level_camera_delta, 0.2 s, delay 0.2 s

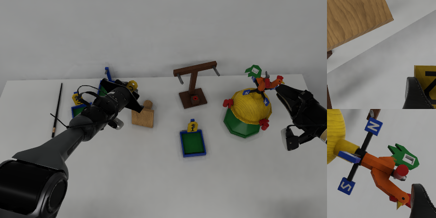R 294 502 351, -46 20 87, -44 -90 -2, 22. L -108 647 465, 21 61 77, -80 -34 49, 32. Camera 782, 0 86 52, 100 0 0

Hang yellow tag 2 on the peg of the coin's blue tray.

R515516502487489513501 L404550564508444490496
